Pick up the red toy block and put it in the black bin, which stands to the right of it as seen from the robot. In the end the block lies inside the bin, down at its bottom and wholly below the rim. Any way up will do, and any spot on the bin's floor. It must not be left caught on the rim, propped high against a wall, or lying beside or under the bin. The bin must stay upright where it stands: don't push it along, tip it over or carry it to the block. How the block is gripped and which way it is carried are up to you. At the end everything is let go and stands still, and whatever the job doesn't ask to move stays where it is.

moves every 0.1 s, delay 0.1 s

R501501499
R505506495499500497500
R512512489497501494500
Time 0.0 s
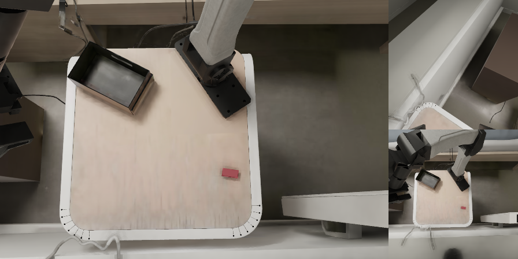C578 R443593272437567461446499584074

R520520482496501489500
R529530476496502484500
R537537474496504480500
R544542473496506476500
R551547474497508473500
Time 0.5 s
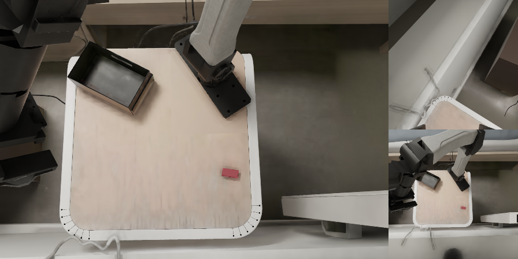C578 R453601262448574456447512584074

R558549477498510471500
R564551480501512470500
R569551485503514470500
R570549490505516470500
R570549497508518472500
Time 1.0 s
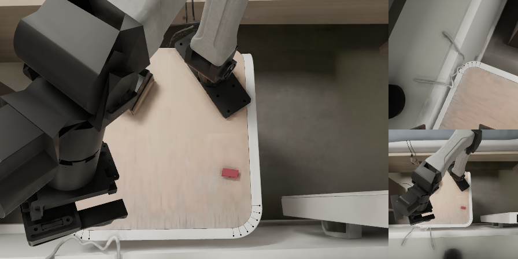C578 R477619252472587460461528588074

R569546504510519474500
R567544509512520476500
R563542515514521479500
R558539520515521482500
R553537524516521485500
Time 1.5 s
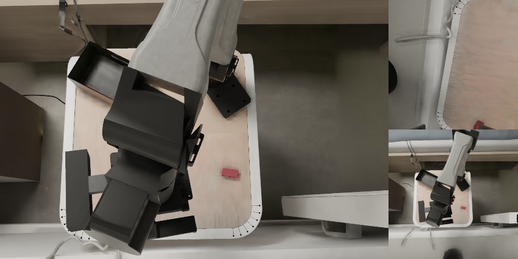C578 R503636253492597476484522596074

R547534526516521488500
R541531528515520491500
R534527528514518494500
R527523527513516496500
R520519524512514497500
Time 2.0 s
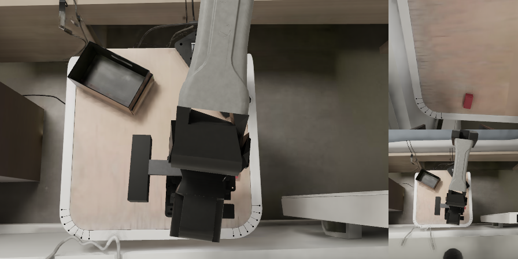C578 R520648261500600494503506600074

R514516521510512498500
R510512517508509499500
R506508514506506499500
R503505511505504499500
R502504510504502500500
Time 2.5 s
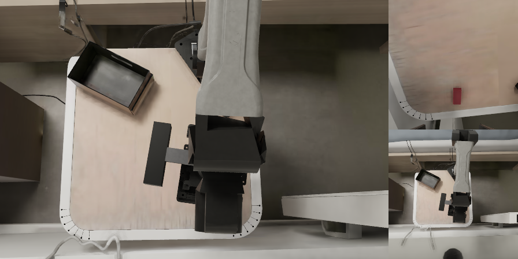C578 R523651264501600499513501599074

R502504511504501500500
R502504511504501499500
R501504510504500500500
R501502507
R501501503
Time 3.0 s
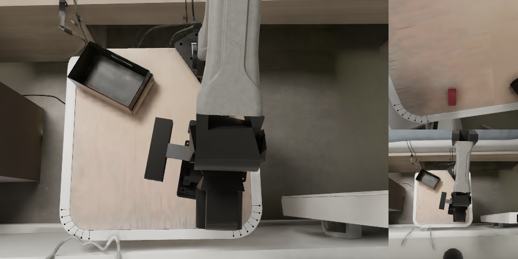C578 R524651267501600502514497599074

hold
hold
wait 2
R499509498500500500495
R499518496500500500495
R499532494499500500489
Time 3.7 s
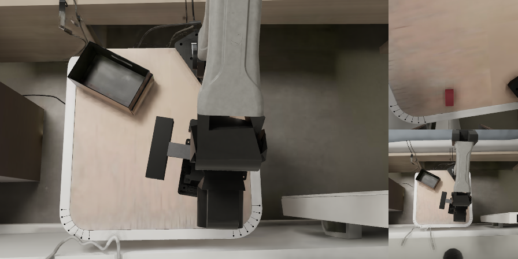C578 R524653268501600504514496599066

R499540491499500500489
R499538489498500500495
R499530486496500500496
R499521484494500500491
R499517485494500500495
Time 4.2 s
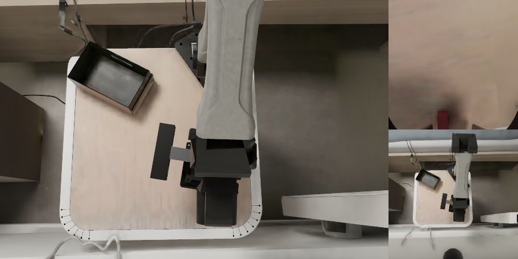C578 R524667269501600506514494599041

R499512488496500500489
R499507490497500500489
R499505495499500500489
R499505500501500500489
R499505494499500500489
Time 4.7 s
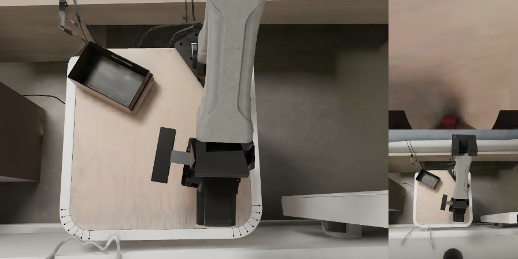C578 R524668266501600502514498599016

R499505498500500500492
R499505498500500500490
R498505497500500500491
R498505500501500500493
R499505500501500500495
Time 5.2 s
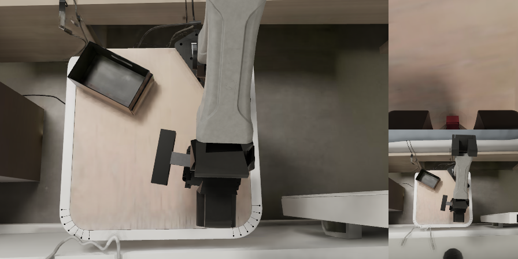C578 R524668266502600502514498599013

R499505500501499500495
R499495500501499501505
R499485500
R499468500
R499451498
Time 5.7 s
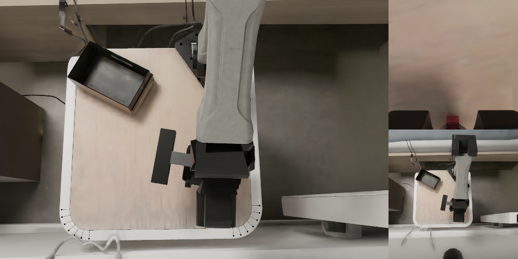C578 R524667266502600505514495599013

R499457497
R499472501
R499490507
R499495507
R499495502
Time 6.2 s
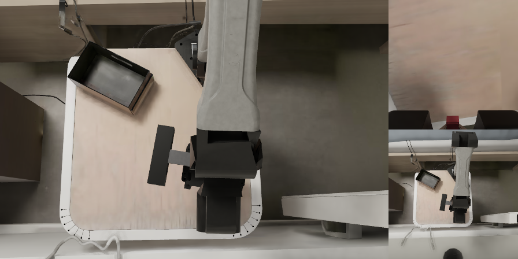C578 R524657265502600503514497599013

R499495500
R499495499
R499495497
R499496496
R499497497
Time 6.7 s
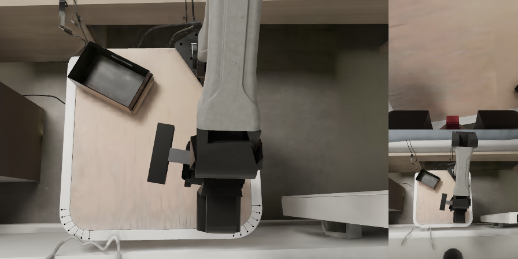C578 R524656266502600504514496599013

R499498499
hold
hold
hold
hold
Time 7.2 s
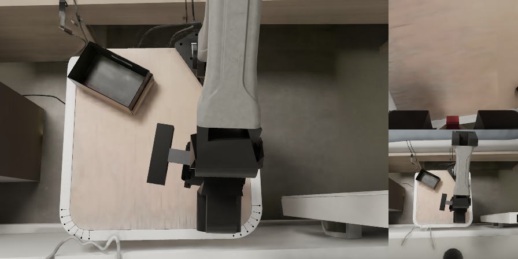C578 R524656266501600503513497599013

hold
R497494501
R493487502500501499500
R481481506500503499500
R470480510500504500500
R473485513501503499500
R472489518502501499500
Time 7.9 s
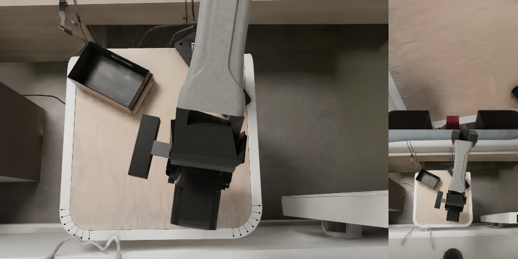C578 R517650266501600500519499598013

R470492521503501499500
R467493523502501499500
R466494524502501499500
R467496525501500499500
R467497525501500499500
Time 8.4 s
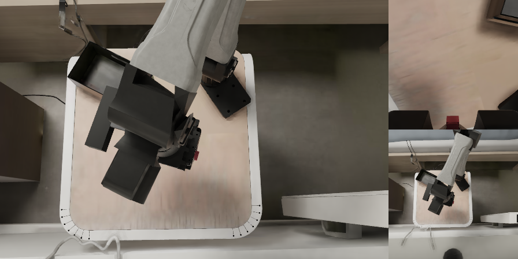C578 R501647275502600502528498596013

R468498526500500499500
R469499527500499499500
R469500528500499499500
R470500529500499499500
R471500530500499499500
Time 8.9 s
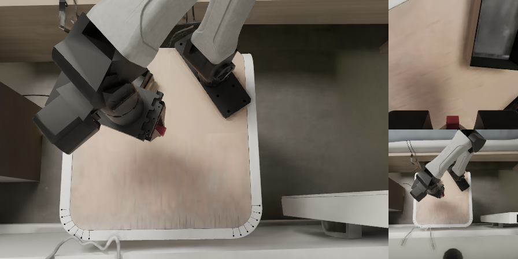C578 R487646286502600501536498593013

R472501530500499499500
R473502531500499498500
R474503532500499499500
R473503533500499499500
R474505533500499499500
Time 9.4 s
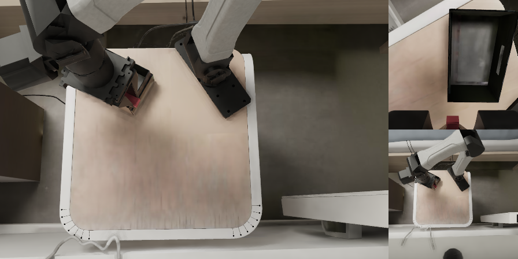C578 R475646300503600501542498591013

R474506534500500500500
R480507527
R484512522499498500500
R486517519499498500500
R488525513
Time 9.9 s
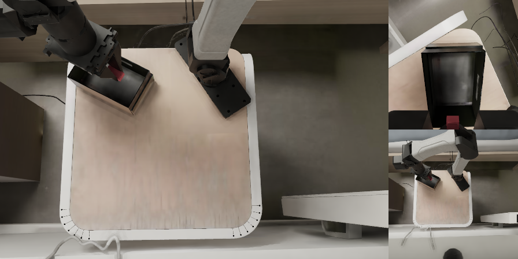C578 R468648311503600501545498589013

R492532508
R497537501
R499539499
R497536498
R496534499
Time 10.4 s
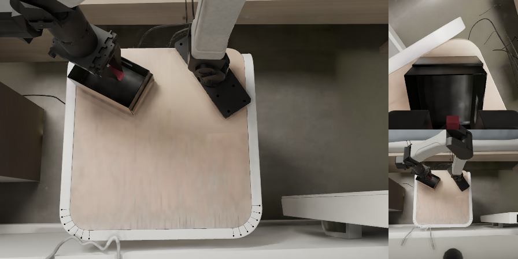C578 R467659314504600501544498590013

R496529499
R497525498
R498518498499500500514
R500513498499500500514
R501510498499501499510
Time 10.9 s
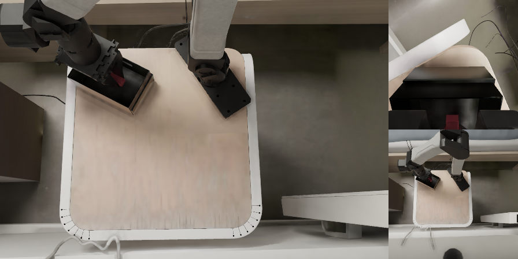C578 R465665314501600501544499590030

R504509498
R505508498
R505508499
R505506499
R502493499
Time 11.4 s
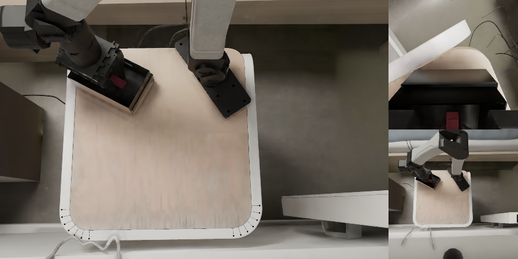C578 R466667314503600501544498590026

R501480499
R500458499
R498440499
R498431499500500502513
R504433500500500500513
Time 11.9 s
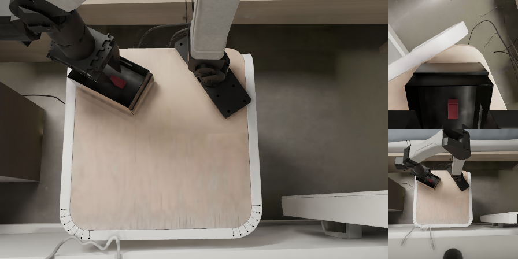C578 R463653314500600501544499590032

R512451500500500496507
R516467500500500495500
R516481500500500495500
R511487500500500497500
R505489500
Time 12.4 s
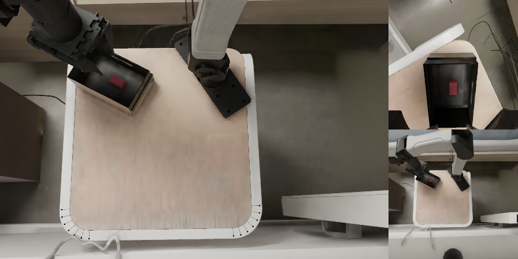C578 R466642314504600501544497590040

R501490500
R500491500
R500491500
R499492500
R500495500
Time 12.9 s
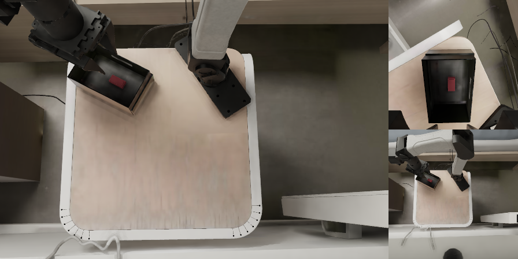C578 R466640314503600501544498590040

R500498500
hold
hold
hold
hold
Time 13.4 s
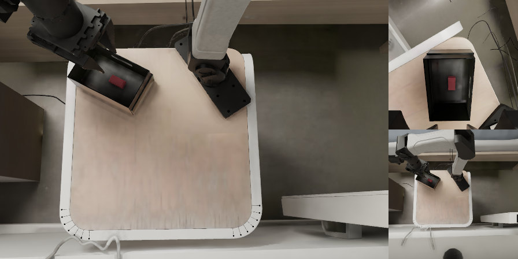C578 R466639314503600501544498590040

hold
hold
hold
hold
hold
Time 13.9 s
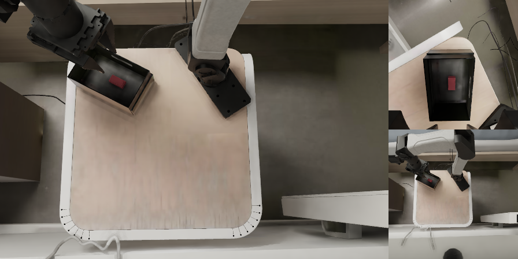C578 R466639314503600501544498590040

hold
hold
hold
hold
hold
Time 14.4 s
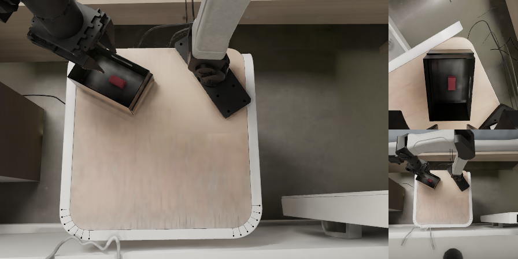C578 R466639314503600501544498590040

done
